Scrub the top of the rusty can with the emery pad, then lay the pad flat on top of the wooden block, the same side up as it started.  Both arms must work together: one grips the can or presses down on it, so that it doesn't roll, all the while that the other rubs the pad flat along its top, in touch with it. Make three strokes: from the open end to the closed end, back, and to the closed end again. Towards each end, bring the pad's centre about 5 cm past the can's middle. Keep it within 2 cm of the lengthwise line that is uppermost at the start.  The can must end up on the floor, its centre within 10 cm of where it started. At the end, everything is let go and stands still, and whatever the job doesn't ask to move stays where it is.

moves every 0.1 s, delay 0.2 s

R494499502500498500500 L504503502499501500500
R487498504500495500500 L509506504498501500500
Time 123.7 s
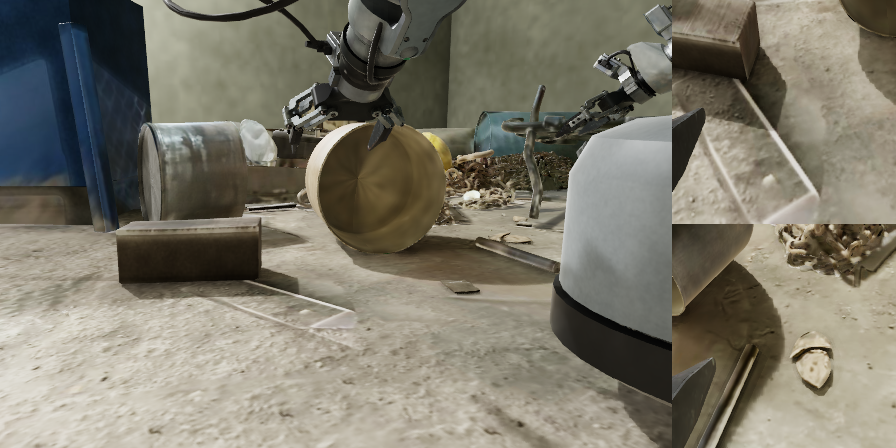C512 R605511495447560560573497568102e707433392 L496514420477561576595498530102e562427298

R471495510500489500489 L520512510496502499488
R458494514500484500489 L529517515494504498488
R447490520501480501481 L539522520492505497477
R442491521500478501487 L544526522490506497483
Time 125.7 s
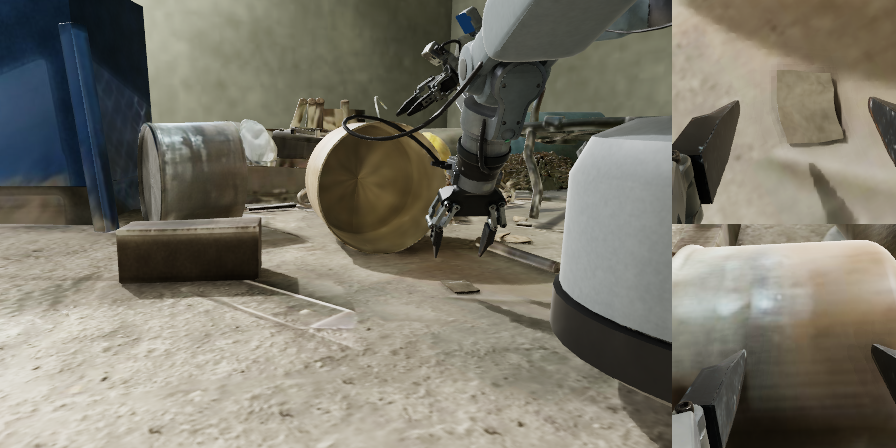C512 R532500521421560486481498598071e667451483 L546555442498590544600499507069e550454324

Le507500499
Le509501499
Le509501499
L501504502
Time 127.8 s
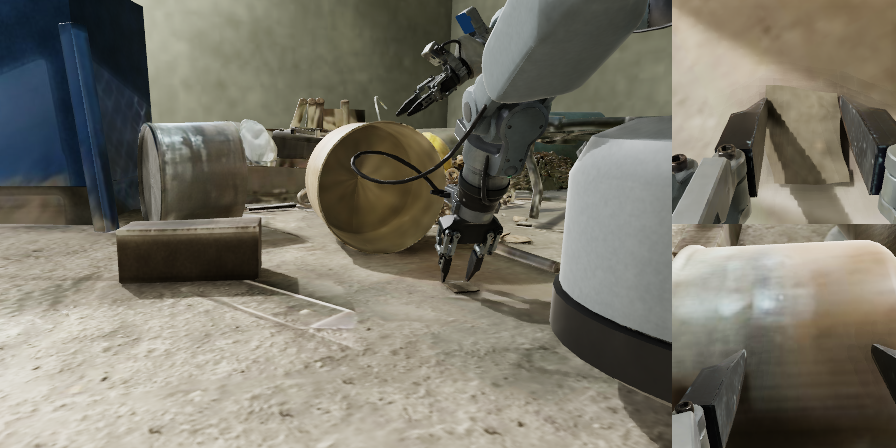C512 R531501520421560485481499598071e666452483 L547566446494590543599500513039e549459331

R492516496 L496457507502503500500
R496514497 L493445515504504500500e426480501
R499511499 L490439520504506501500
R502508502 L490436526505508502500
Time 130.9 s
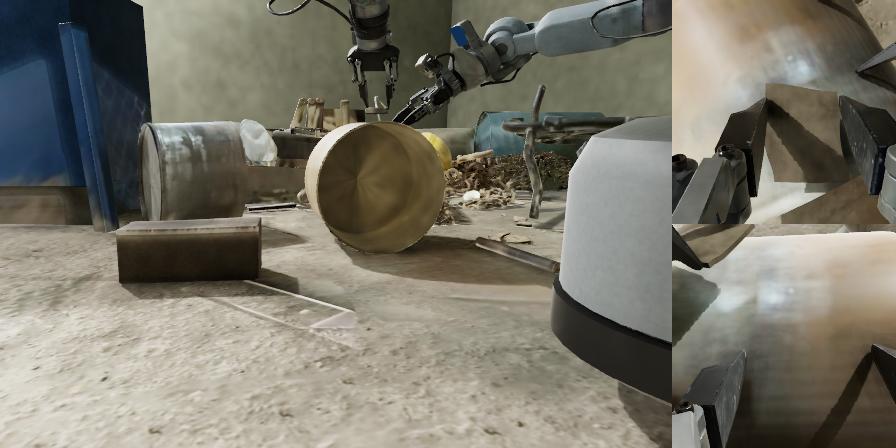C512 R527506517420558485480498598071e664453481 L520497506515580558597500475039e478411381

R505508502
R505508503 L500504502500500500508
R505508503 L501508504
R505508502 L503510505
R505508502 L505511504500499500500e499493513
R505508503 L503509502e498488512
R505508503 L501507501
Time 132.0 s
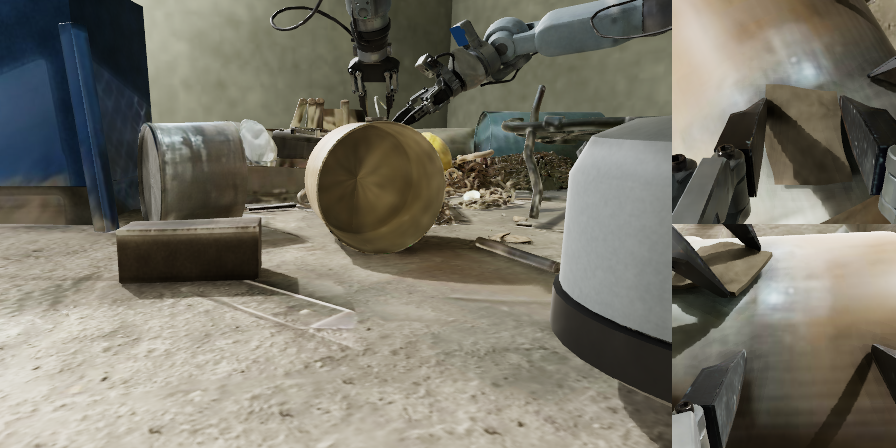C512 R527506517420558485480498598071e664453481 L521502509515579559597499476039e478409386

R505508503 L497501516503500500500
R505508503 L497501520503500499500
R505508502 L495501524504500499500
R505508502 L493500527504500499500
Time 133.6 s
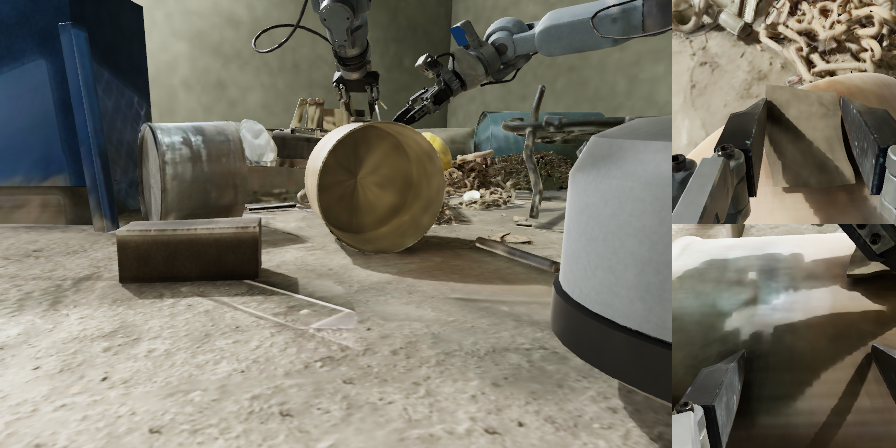C512 R527506518420558485480498598071e664453481 L515501536517566573597500477040e482413400

R505508502 L506501481502501499500
R505508502 L509501478502501499500
R505508503 L509501475503501499500e497507473
R505508502 L511502472503501499500e498508471
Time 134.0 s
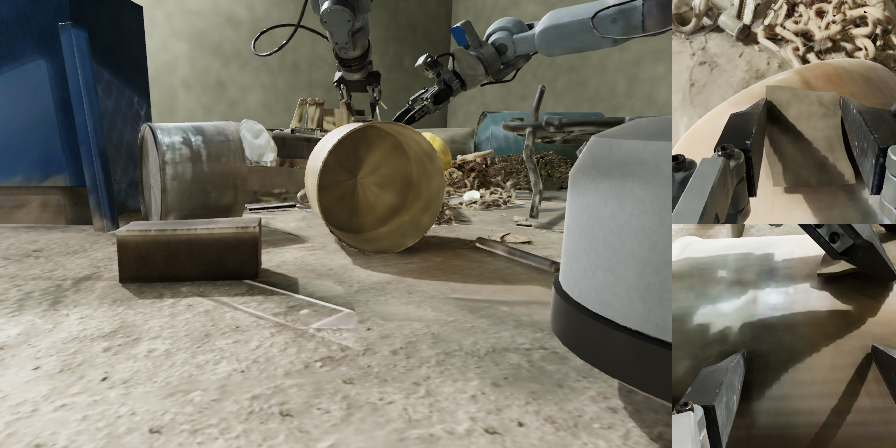C512 R527506518420558485480498598071e664453481 L515501530518563576597500477040e481413394

R505508502 L511502472503500498500
R505508502 L512502472503501498500
R505508502 L511502473503501499500
R505508502 L509502475503500499500
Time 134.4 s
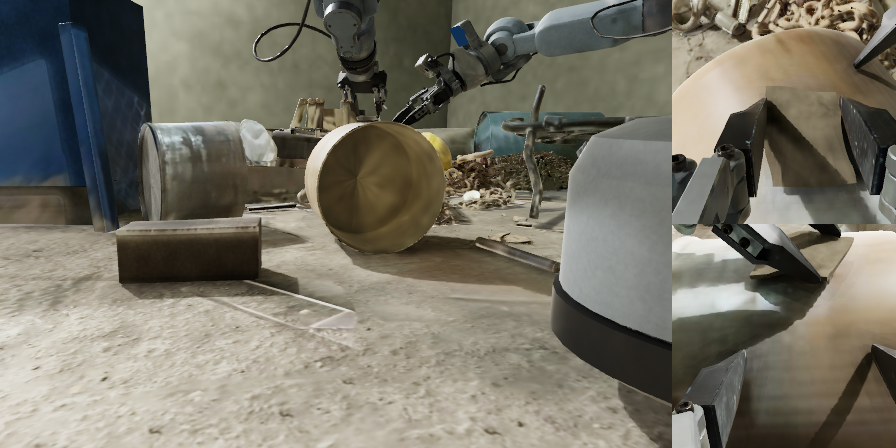C512 R527506518420558485480498598071e664453481 L518501518519558580597500477040e479415382

R505507502 L510503480
R505507502 L508503483502501499500
R505507502 L506502489
R505507502 L504504492501500499500
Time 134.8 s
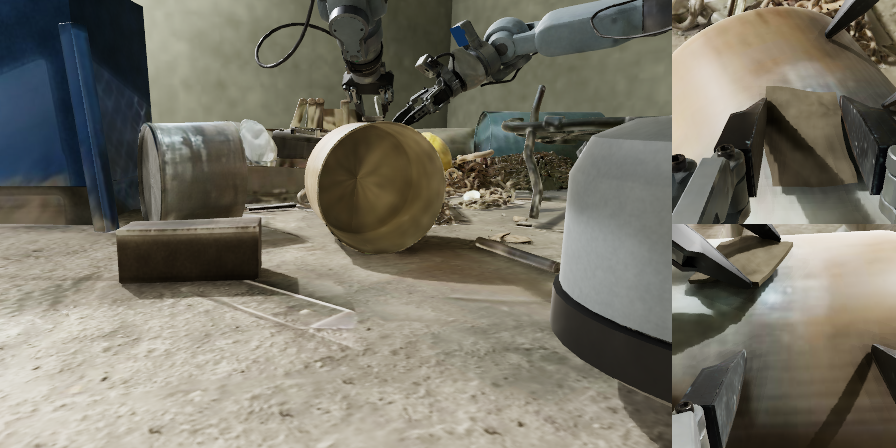C512 R527506518420558485480498598071e664453481 L520501511519554582597501477040e479414375

R505507502 L504502498502501499500
R504507502 L502503500
R504507502 L499503506502500500500
R504507502 L498503511503500499500e504510504
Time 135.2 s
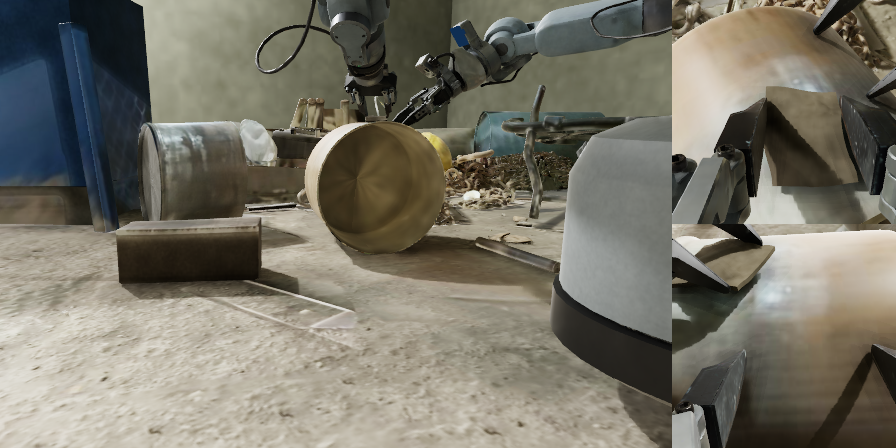C512 R527506518420558485480498598071e664453481 L521501509520552583597500476040e479415374

R504507502 L498503516503500499500
R504507502 L495502520503500499500
R504507502 L495501524504500499500
R504507502 L493501526504500500500
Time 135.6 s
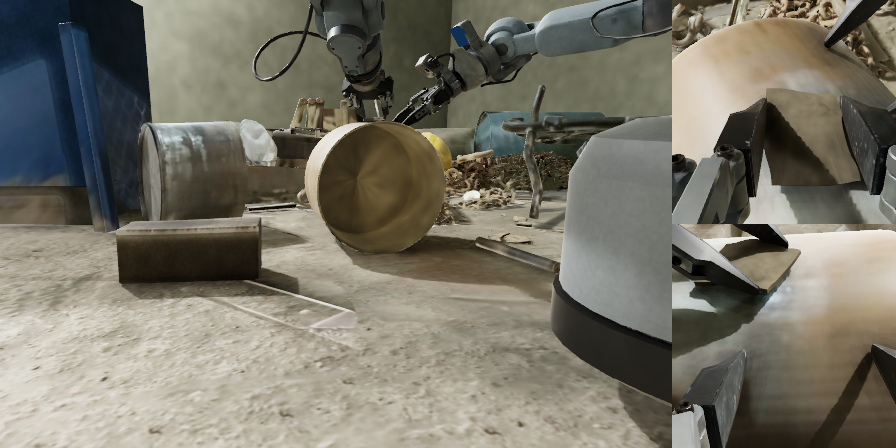C512 R527506518420558485480498598071e664453481 L520502516521547585597500476040e481418377

R504507502 L494501527503500500500
R504507502 L493501528503499499500
R504507502 L493500526504499499500e509515514
R504507502 L493500523504500499500e510514512
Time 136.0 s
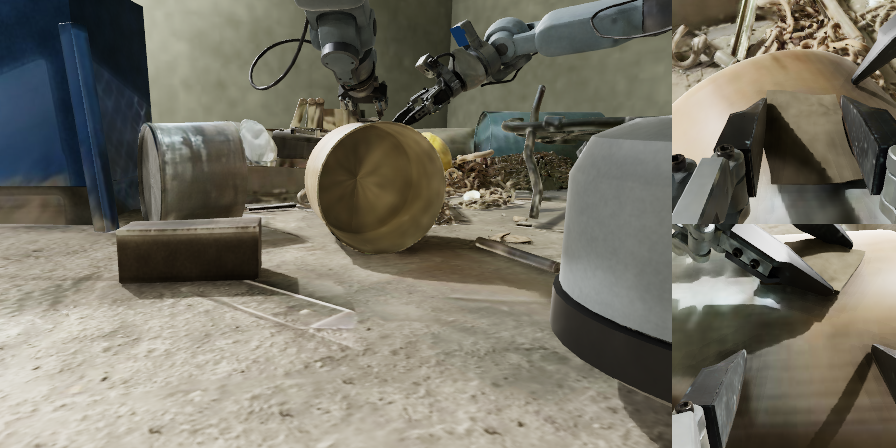C512 R527506518420558485480498598071e664453481 L518502525521543588597500476040e482422383

R504507502 L495501518503500499500
R504507502 L495501515503500500500
R504507502 L498500510
R504507502 L499501505502500499500
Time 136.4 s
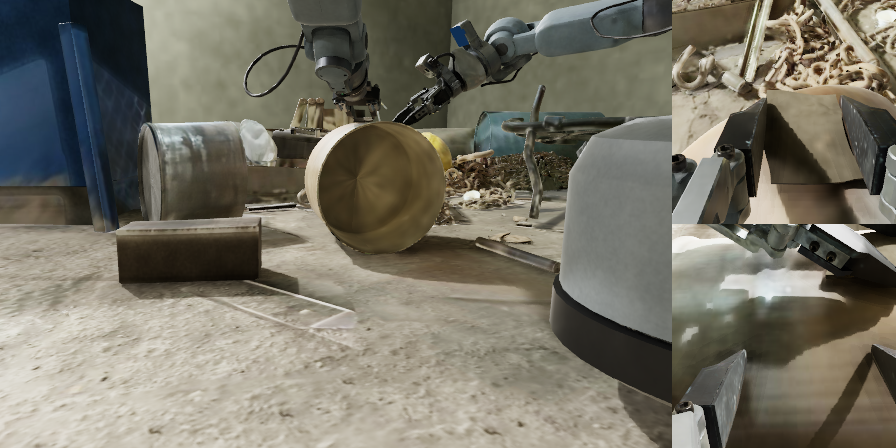C512 R527506518420558485480498598071e664453481 L515501534522538590597500476040e486426388

R504507502 L500499502
R504507502 L501500499
R504507502 L502494498
R504507502 L501490496
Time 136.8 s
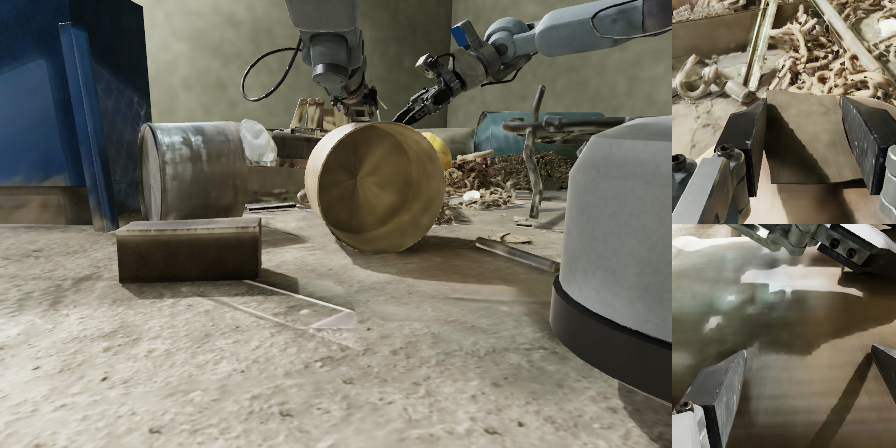C512 R527506518420558485480498598071e664453481 L515501536522536591597500476040e486427389

R502498501 L500488496
R500489501 L501489497
R500490500 L502493499
R498491500 L502497500
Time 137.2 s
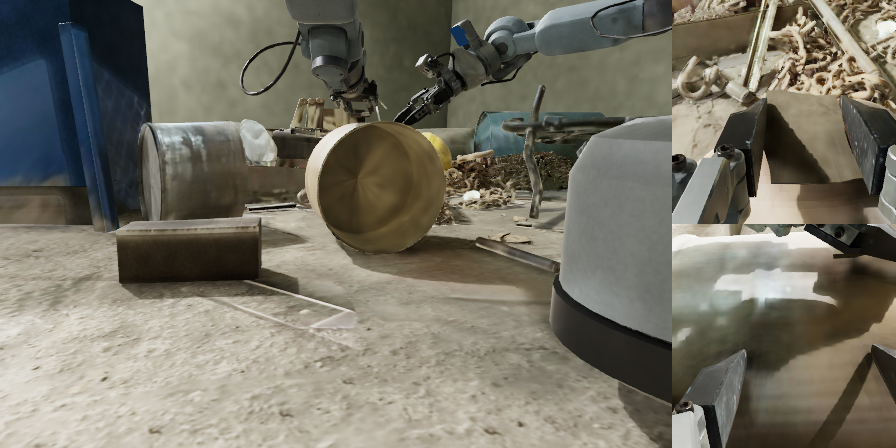C512 R528506518422560485481499598071e664453482 L514498534522536591597500476040e485425387

R499496501 L501498501
R500496502
R500496502
R500497502
R499497501
R499498501
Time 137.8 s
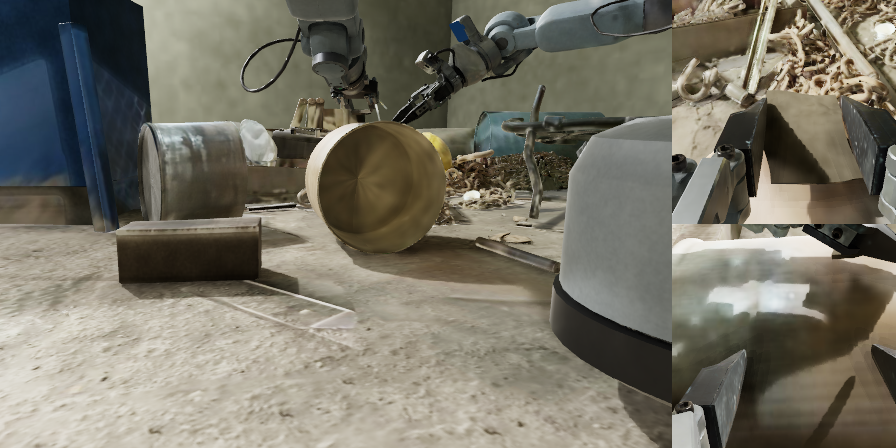C512 R528505518421560485481499598071e664453482 L515497534522536591597500476040e485425387

hold
hold
hold
hold
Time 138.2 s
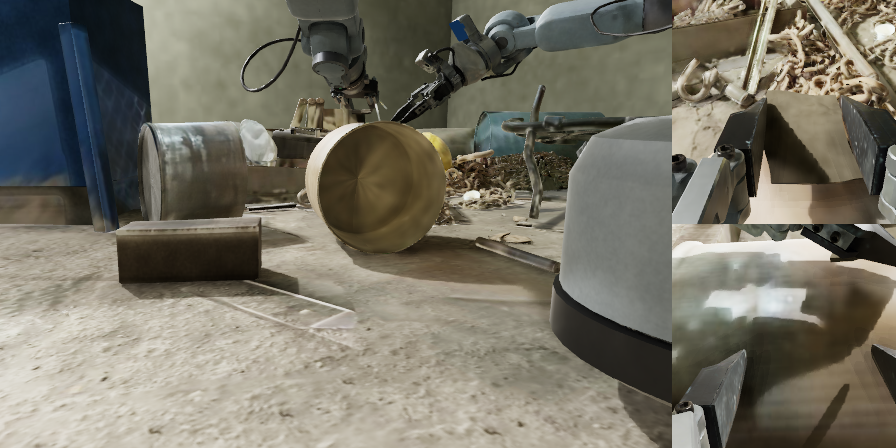C512 R528504518421560485480498598071e665452482 L515497534522536591597500476040e484424386

R503497501 L498496494500499500500
R506493501 L496492489
R513487503 L483486480499496500500
R518483502 L472482475499494501500
R520481504 L456485478499493501500
R519481503 L446492484499493500500
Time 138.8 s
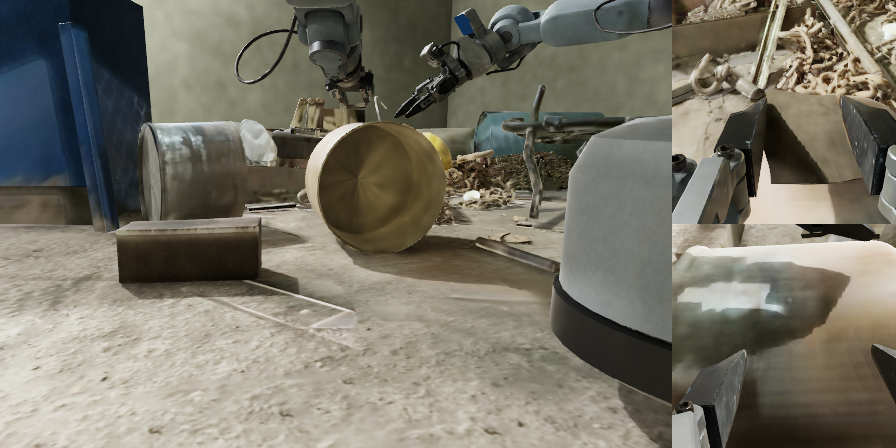C512 R533499519421560485481498598071e668451483 L507492526516537591598500482040e482421379

R514486502 L443504478499494500500e500499476
R509491501 L442513470499494501500e503503474
R504496499 L448524461498492500500
R502499499 L453527459498490500500
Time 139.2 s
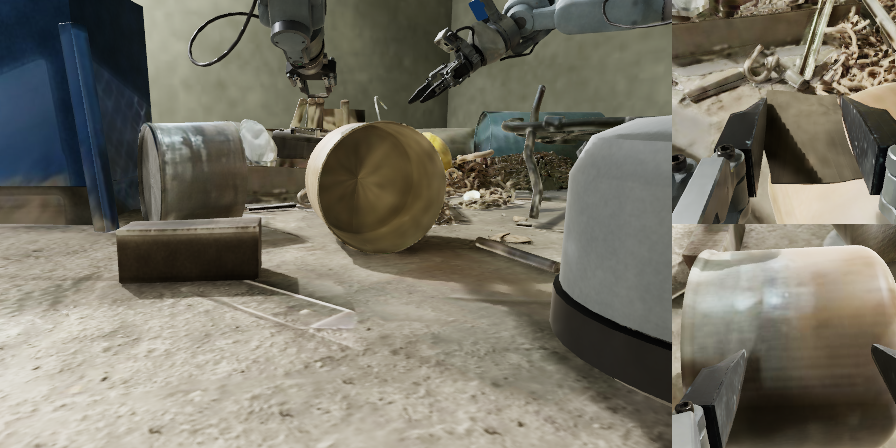C512 R538493520421560485480498598071e674449483 L485492518509538592600500491040e480418369

L458529457498490500500
L460530455498491500500
Re503496504 L461531453498492500500e507505477
Re503495504 L462533452498492500500e508507479
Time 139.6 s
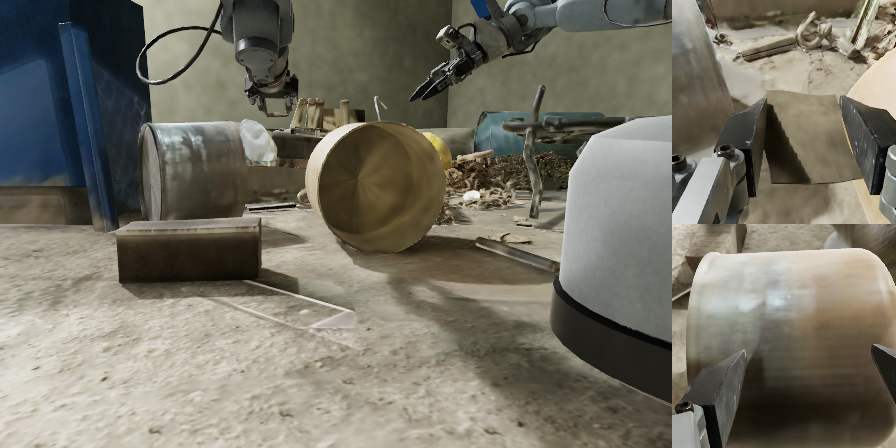C512 R539492520421560485480498598071e675448483 L467502501496539592600500504040e482418360

R500502500 L462534452498492500500
L463535453497491500500
L463537454497490500500
L465539455497491500500
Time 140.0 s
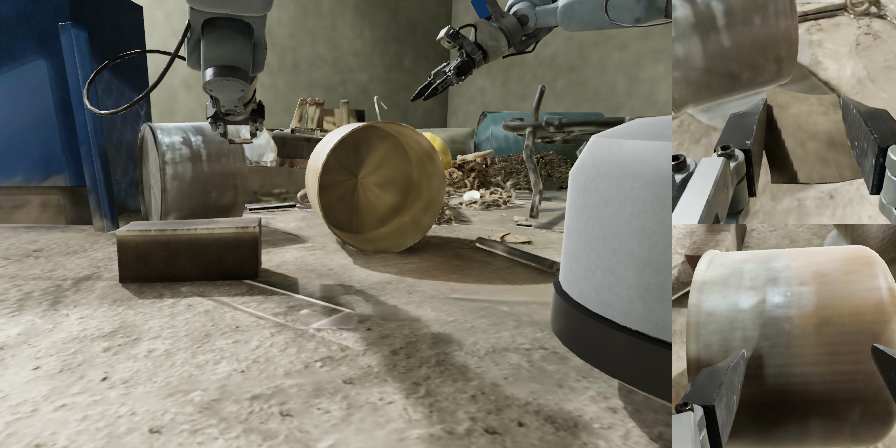C512 R539493520421560485481498598071e675448484 L451514483485541590599500516040e484421353

L472542462498493500500
L478542470499495500500e514527504
L488534482498497500500e513524505
L492523490498497500500
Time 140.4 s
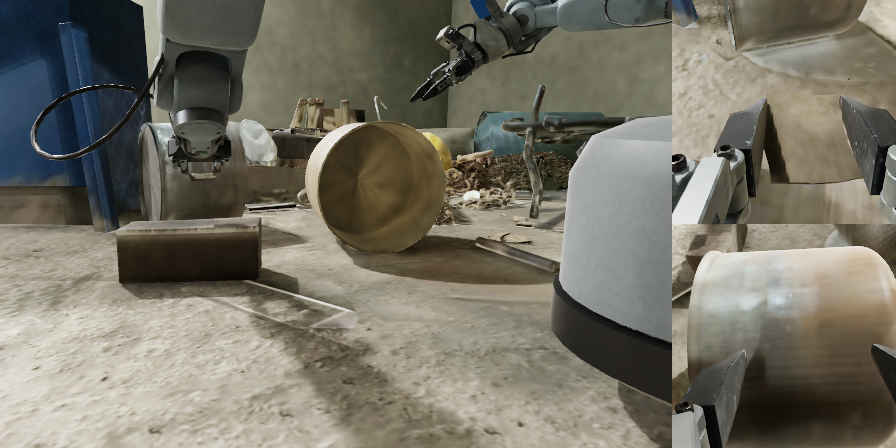C512 R539493520421560485480498598071e675448484 L440527470477543587597500525040e486425353

L497510497
Re502496503 L501505499
Re502496503 L500502498
hold
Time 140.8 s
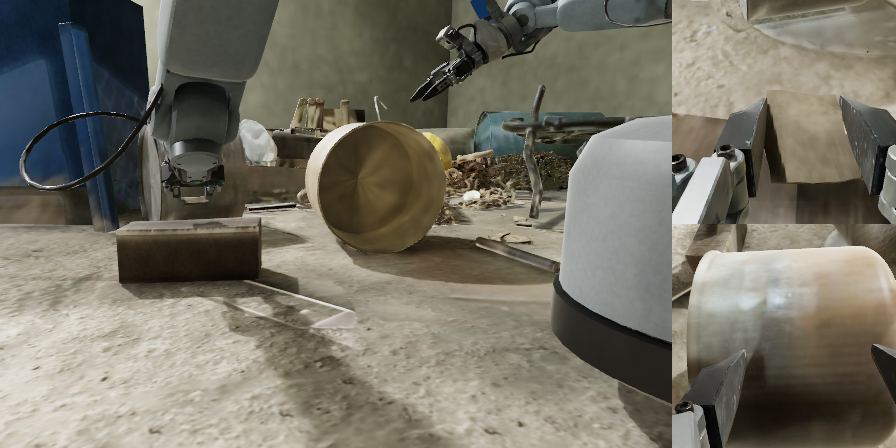C512 R539492520421560485481499598071e675447484 L438535467475544586596500528040e490431354

hold
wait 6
L501505498500500500490
L501510497
L501515495
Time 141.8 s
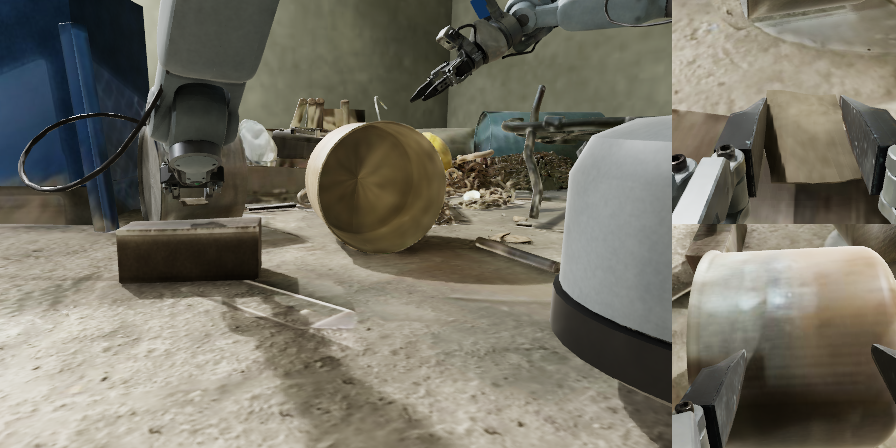C512 R539493520421560485480498598071e676447485 L438536466475544586596500528039e490432355

L500517493
L499515494
L498510496
L498504498500500500522
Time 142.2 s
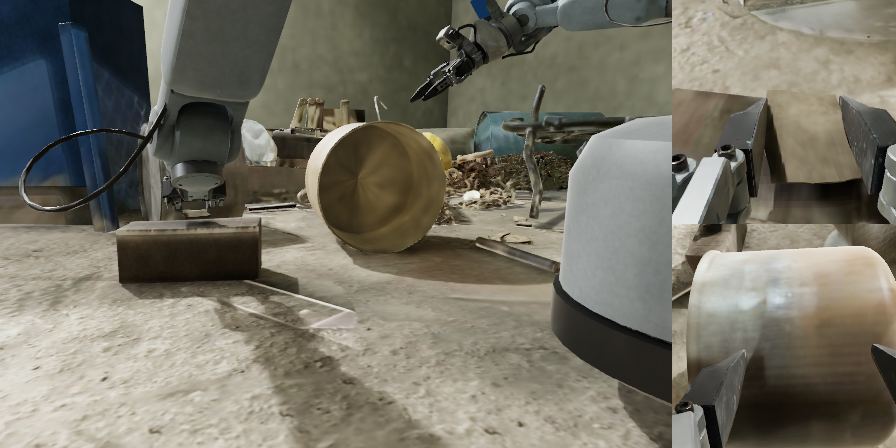C512 R539493520421560485481498598071e676447485 L439542465475544586596500528039e492435357

L499502499500500500522e504505498
L499501499500500500516e504504497
L499500500500499500505
hold
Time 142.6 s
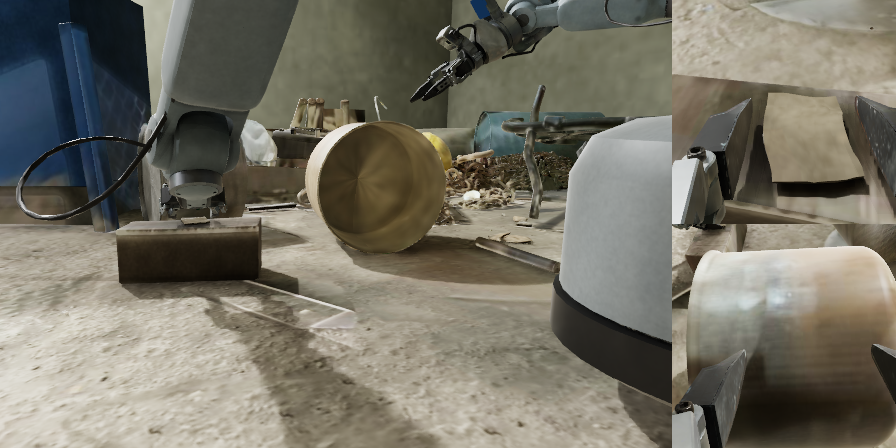C512 R539493520421560485481498598071e676447485 L438543464475544586596500528059e493437358

hold
hold
hold
hold
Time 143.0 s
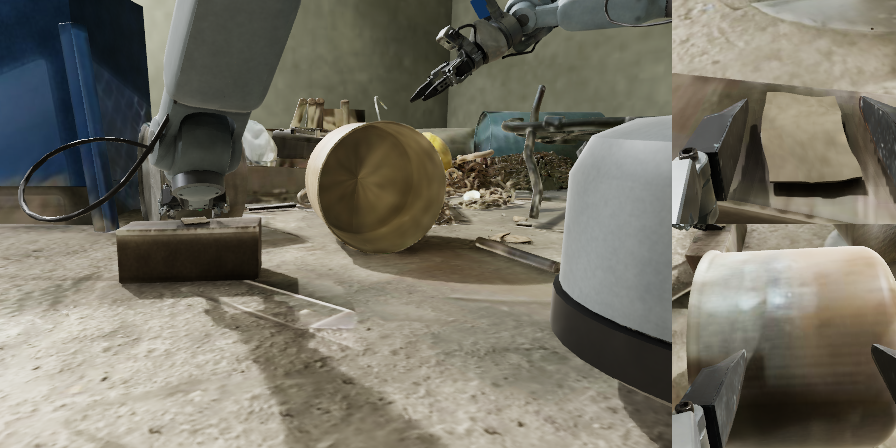C512 R539493520421560485481498598071e676447485 L438543464475544586596500528060e493436356

hold
L500494499
L500490498
L503481493
L507474489
L509471484
L512472483
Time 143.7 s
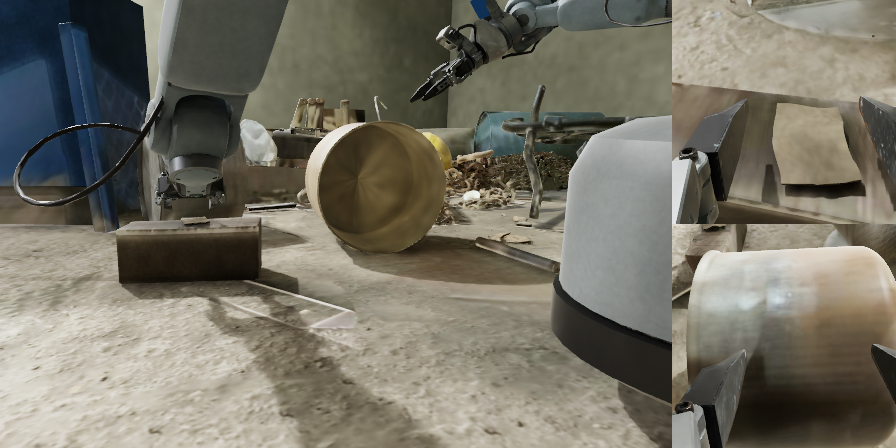C512 R539493520421560485481498598071e676447485 L438536461474545586596501529060e491431351

L511481487
L509488492e502491485
L506495498e503499492
L502499499
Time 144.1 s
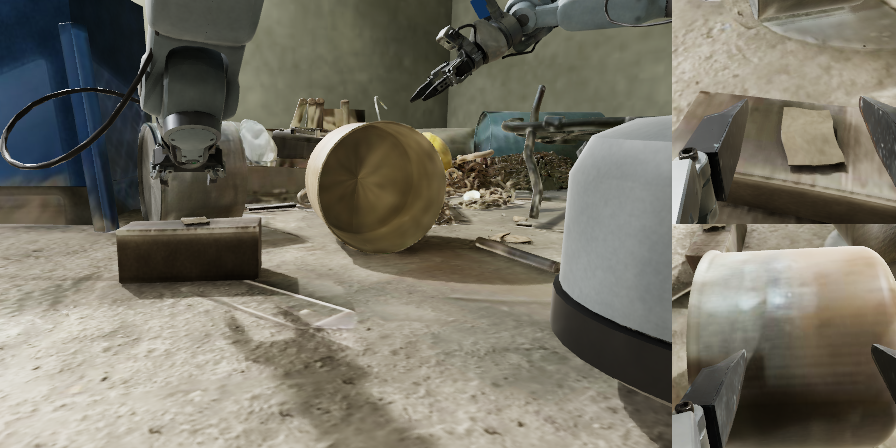C512 R539493520421560485481498598071e676447485 L441527455474544586596500528060e489422342

hold
hold
hold
hold
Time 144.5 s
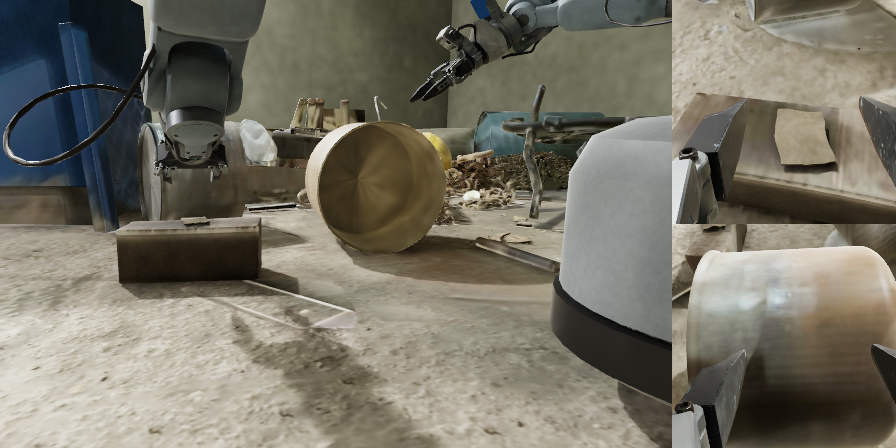C512 R539493520421560485481498598071e676447485 L441527455474544586596500528060e489422341

hold
hold
hold
hold
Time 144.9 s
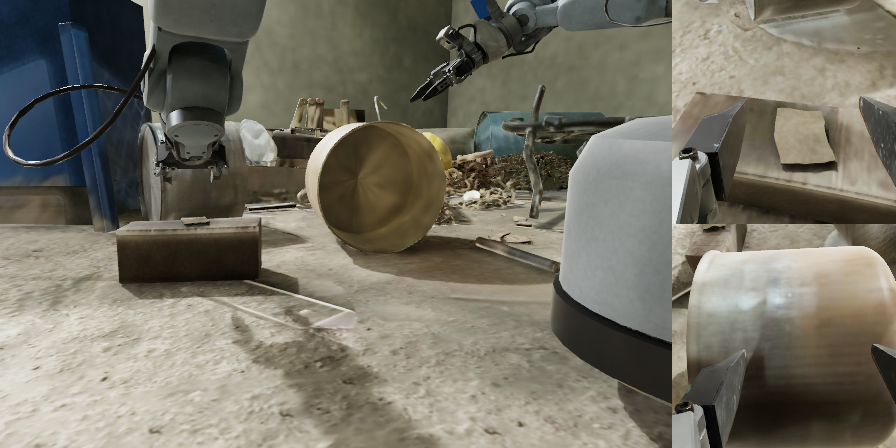C512 R539493520421560485480498598071e676447485 L441527455474544586596500528060e489422341

hold
hold
hold
hold
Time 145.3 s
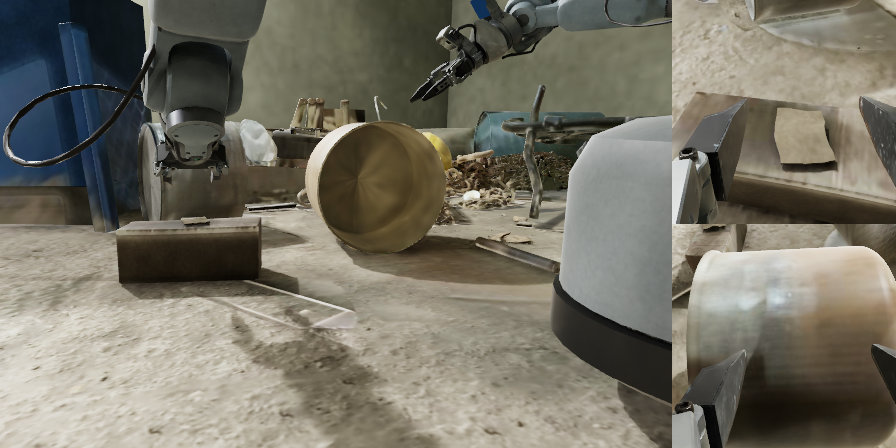C512 R539493520421560485480498598071e676447485 L441527455474544586596500528060e489422341

hold
hold
hold
hold
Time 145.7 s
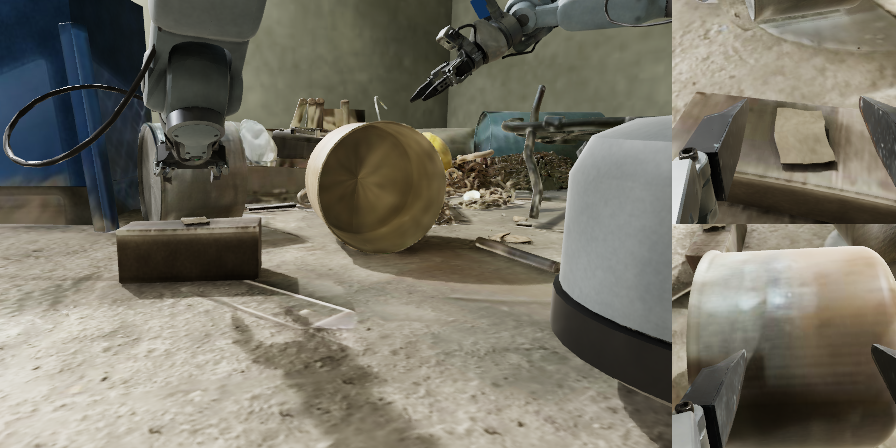C512 R539493520421560485480498598071e676447485 L441527455474544586596500528060e489422341

done
